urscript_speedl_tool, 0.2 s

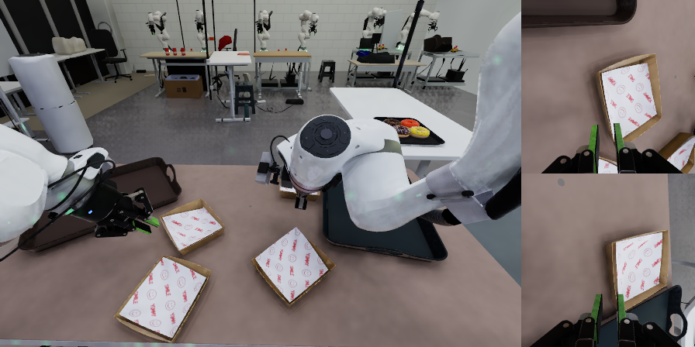R 117 414 517, 8 79 61, 21 -61 77, 21. L -261 411 384, 42 84 34, 75 -53 39, 22. Camera 493, 0 57 82, 100 0 0

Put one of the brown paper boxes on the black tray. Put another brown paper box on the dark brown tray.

speedl(in_tool([0.002, 0.001, 0.030, -0.09, -0.05, -0.21]), a=5) # right
rq_move(192) # right
speedl(in_tool([-0.006, -0.006, 0.026, -0.10, -0.03, -0.41]), a=5) # left
rq_move(191) # left
